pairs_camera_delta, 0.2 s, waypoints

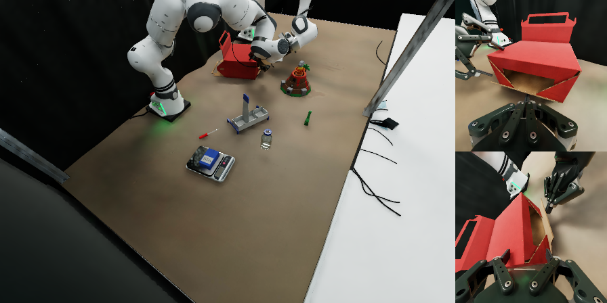R 178 -575 1265, -25 -18 95, 74 59 31, 86. L 274 -636 1361, -83 40 39, -10 -79 60, 0. Camera 771, -6 -60 -80

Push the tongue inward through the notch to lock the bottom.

R: position x=+1 y=+6 z=+0 rotation rx=-2.7 ry=+3.6 rz=+0.5 grip=-1 | L: position x=+0 y=-1 z=+0 rotation rx=-0.1 ry=-0.1 rz=+0.0 grip=+1
